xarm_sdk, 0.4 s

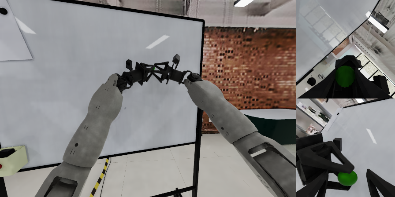R 746 23 1395, 10 94 32, 74 -29 61, 60. L 749 36 1393, 56 -75 33, -66 -17 73, 30. Base. Camera 135 59 1333, 99 0 -16, 0 -100 0
right.set_servo_cartesian([746.3, 23.2, 1395.1, 62.4, -46.6, -165.4])
right.set_gripper_position(568)
left.set_servo_cartesian([748.7, 35.5, 1392.6, 65.4, -36.4, 52.0])
left.set_gripper_position(280)
base.move(0.0, 0.0, 0.0)

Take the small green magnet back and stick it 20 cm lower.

right.set_servo_cartesian([746.2, 23.6, 1395.1, 62.4, -46.6, -165.4])
right.set_gripper_position(580)
left.set_servo_cartesian([748.8, 38.2, 1393.5, 65.3, -36.4, 52.1])
left.set_gripper_position(225)
base.move(-0.3, 0.0, 0.0)
